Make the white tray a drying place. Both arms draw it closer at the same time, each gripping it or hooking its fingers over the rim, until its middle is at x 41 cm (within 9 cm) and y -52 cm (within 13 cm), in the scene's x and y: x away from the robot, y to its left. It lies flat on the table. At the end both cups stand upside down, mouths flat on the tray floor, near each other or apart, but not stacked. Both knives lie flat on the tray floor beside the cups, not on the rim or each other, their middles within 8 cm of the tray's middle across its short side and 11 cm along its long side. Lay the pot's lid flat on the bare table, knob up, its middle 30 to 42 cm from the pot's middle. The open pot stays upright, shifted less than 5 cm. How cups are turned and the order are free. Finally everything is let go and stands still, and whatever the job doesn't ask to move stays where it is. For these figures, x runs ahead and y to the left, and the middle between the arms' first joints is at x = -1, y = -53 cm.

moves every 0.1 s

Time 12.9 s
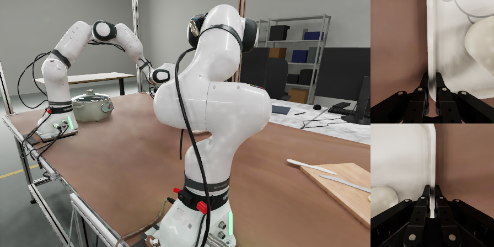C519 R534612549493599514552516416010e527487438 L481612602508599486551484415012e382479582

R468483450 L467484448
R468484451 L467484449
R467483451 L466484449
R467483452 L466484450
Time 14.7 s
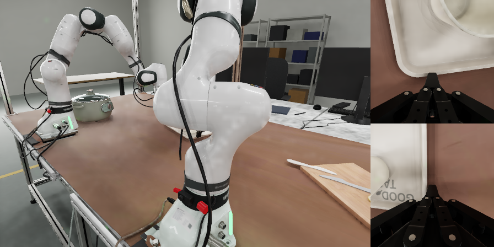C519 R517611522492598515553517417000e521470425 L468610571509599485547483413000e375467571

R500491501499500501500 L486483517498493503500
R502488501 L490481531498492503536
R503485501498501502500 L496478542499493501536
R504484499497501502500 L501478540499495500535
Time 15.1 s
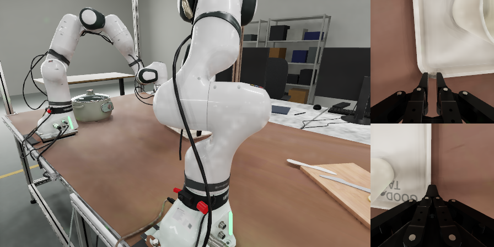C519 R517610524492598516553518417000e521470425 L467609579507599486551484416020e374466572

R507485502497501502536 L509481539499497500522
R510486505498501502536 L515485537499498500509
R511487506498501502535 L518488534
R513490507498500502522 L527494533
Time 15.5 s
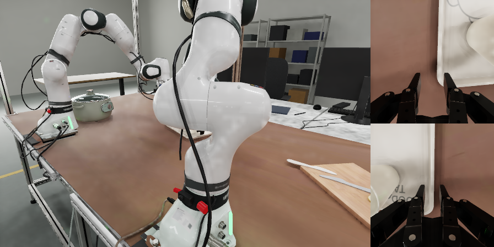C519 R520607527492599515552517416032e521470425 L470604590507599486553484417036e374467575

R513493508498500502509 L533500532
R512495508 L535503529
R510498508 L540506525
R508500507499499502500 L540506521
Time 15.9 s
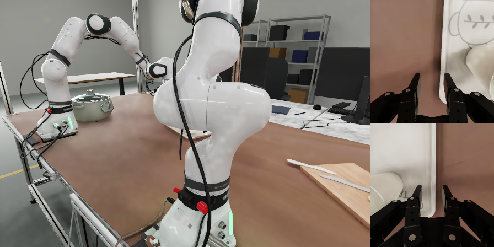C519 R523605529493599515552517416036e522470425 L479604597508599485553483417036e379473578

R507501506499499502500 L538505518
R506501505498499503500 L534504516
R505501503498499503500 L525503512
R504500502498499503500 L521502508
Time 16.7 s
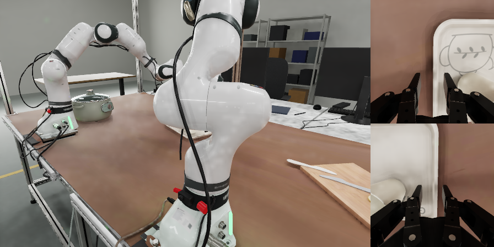C519 R525605532493599515552517416036e523472427 L492606601508598484552482417036e386483581

R502500500499499502500 L514501506
R502500501499499502500 L513501506
R502500501498499502500 L512501505
R502500500498499502500 L509500505
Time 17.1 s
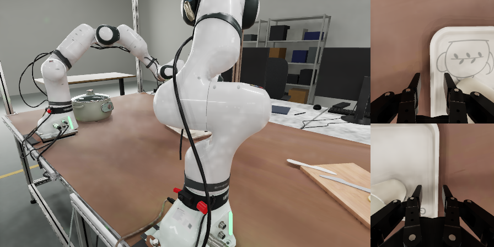C519 R525605532493599515552517416036e523472427 L495606601508598484551482416036e387485581

R502500499498499502500 L506499505
R502500499499499502500 L504499505
R501500498499498502500 L503498505
L502498505
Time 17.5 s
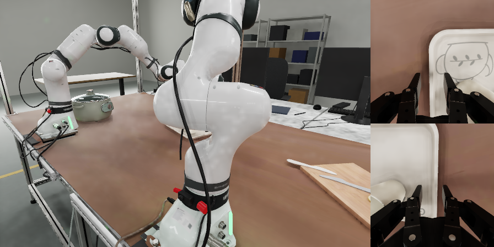C519 R526605532492599514552516416036e523472427 L495606601508598484552482416036e388486581

L502498504
R498500500 L502499503
R497500501 L501500502
R497500501
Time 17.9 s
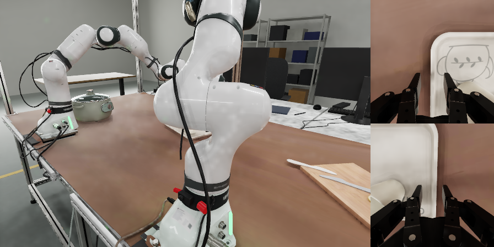C519 R526605532491599514553517417036e524472427 L496606602508599485553483417036e388486581

R498500500
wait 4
L503500499500501499500
L506501498500502498500
R500506501 L507506497
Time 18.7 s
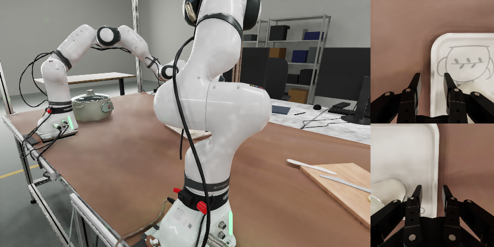C519 R526605532490599514553517417036e524473427 L496606602508599485553483417036e388486581

R499511502 L507511496
R499511502 L506510496
R499513503 L506512498
R500513504 L505511499
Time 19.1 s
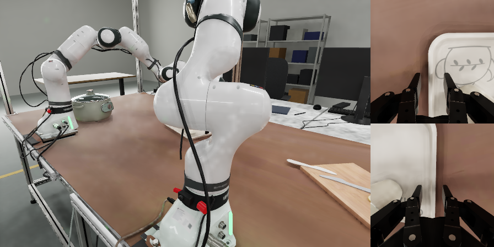C519 R526608531490599512553516416036e524474428 L496609601507599485553483417036e389488581

R500512505 L505510500
R500509505 L505507501
R500509505 L505507501
R500508505 L505507501
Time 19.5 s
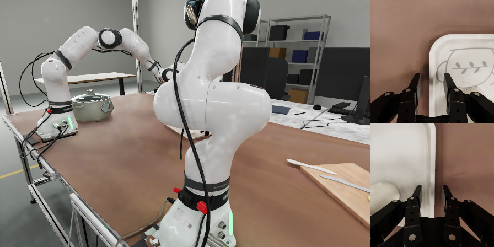C519 R525611531490599512552516416036e525475429 L497611601507599485553483417036e390490582

R500509505 L504508500
R500509505 L504508500
R500507505 L504506500
R500504505 L504503500
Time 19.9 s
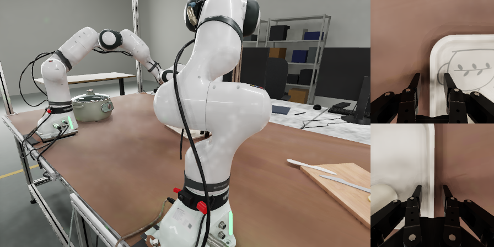C519 R525613531490599512552516416036e525476430 L497613601507599485553483417036e391491582

R500502505 L504501501
R501501505 L504500501
R500500505 L503500500
R500501505
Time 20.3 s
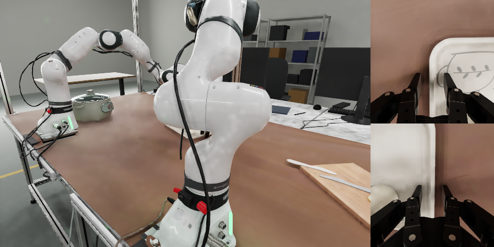C519 R526613532490599513552516416036e525477431 L498613601509599485552483417036e391491582

R500501503501500499464 L501501499500501499464
R500501502501500499464 L500501499499500499464
R500501501500500499465 L499501499499500500466
R500500501500500499481 L499500498499500500482
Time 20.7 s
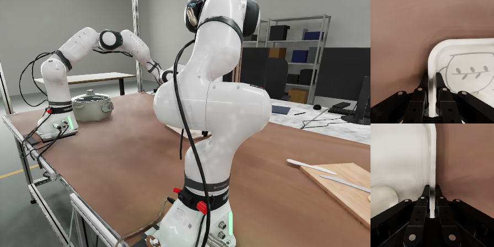C519 R526614532490599514552517416010e525477431 L498613601509598485552483416012e391491582

R500500501500500499490 L498501499499500500488
R500500501500500499490 L498501499499500500488
R500500501500500499490 L498501499499500500488
L498501499
L498500499
L498500499
L498500499
L498500499
L498500499
L498500499
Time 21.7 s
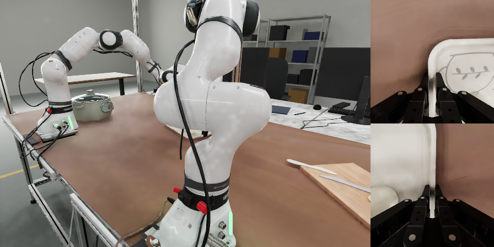C519 R526614532490599514552517416010e525477431 L498614601510598485552482416012e391491582

L498500499
L498500499
L498500499
L498500499
L498500499
L498500499
L498500499
L498500499
L498500499
L498500499
R499496499 L497497497
R497492497 L496493495
R494490491 L492491489
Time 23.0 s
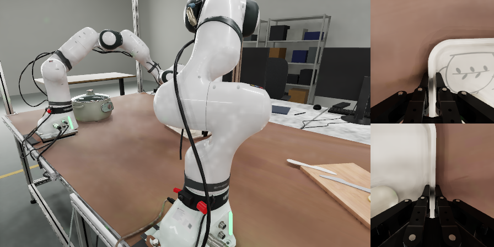C519 R525614532490599513553517417010e525477431 L498614601510598485552482416012e390490582

R490488485 L489489483
R486487478 L486488476
R484487472 L485488471
R482487467 L485488467
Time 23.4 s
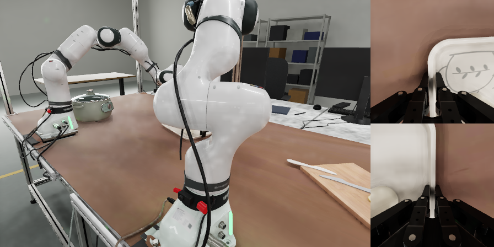C519 R522614529490599513554516417011e523475430 L493613598509598484551482416012e388487581

R482487465 L486488465
R482487464 L486488464
R483486464 L487488464
R483487464 L487488464
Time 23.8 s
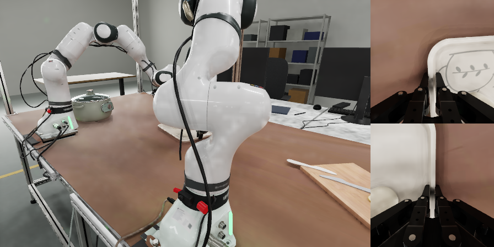C519 R518614522491599513554516417010e521471426 L488613591509598484551482416012e386482579

R482486464 L488488465
R482487464 L488488465
R482486465 L489488466
R483487466 L490488467
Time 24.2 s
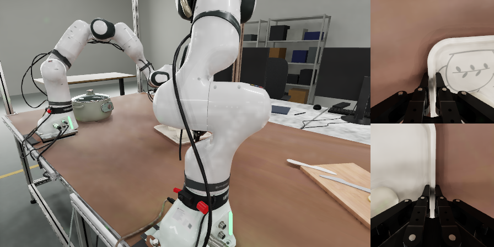C519 R513614515491599513554515418010e519468423 L483613583509598484551482416012e384478576

R485487469501503501490 L491488470
R489487475501503501490 L496488476
R491487478 L498488479
R493487480 L499489481
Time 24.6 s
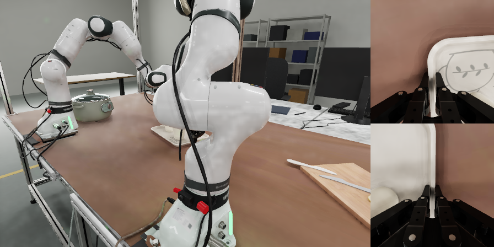C519 R510614510491599513554516418010e518466421 L480613578509598484551482416012e383475574

R494487481 L501489482
R496489485 L503491486
R498492488 L505493489
R501494492 L508495493
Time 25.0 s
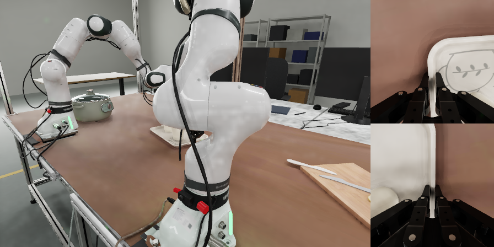C519 R509614508491599513554516418010e517465420 L479613576509598484551482416011e382474573

R502496494 L509497495
R502497495 L509498496
R502497495 L509498496
R502497495 L509498496
R502497495 L509498496
R502497495 L509498496
R502497495 L509498496
R502497495 L509498496
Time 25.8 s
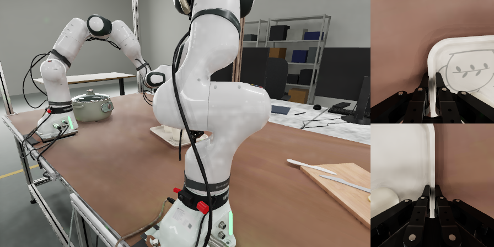C519 R509614508491599514553517417010e517465420 L479613576509598484551482416011e382474573

R502497495 L509498496
R502497495 L509498496
R502497495 L509498496
R501497497 L509499498
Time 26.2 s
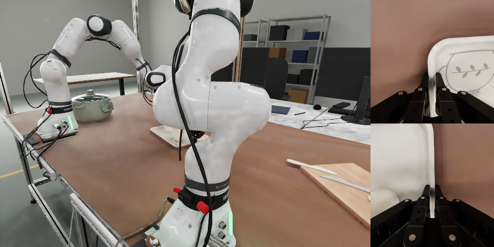C519 R509614507491599514552517416010e517465419 L479613575509598484552482416011e383474573

R500497499 L507499500
R498497502 L506499503
R497497503 L504499504
R496498503 L502500504
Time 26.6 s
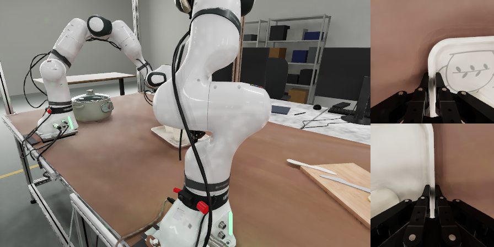C519 R510613506491599514551517416010e518464419 L481613575510598484552482416011e383475572

R495498503 L501500503
R495498503 L500500503
R496499503 L500500502
R497499503
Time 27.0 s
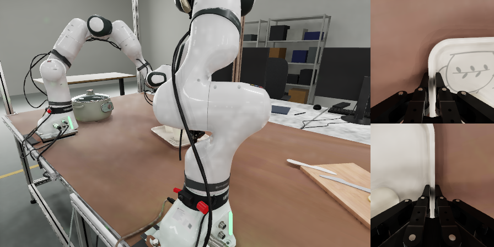C519 R510613506491599514552517416010e518464419 L481613575510598485552482416011e383475573

R498499502
R499499502
R499500502
hold
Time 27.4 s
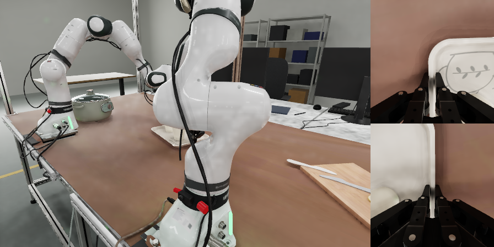C519 R509613506491599514552517416010e518464419 L481613575509598485552482416011e383475573

hold
hold
hold
R499500500500499500522 L500500499500500500521
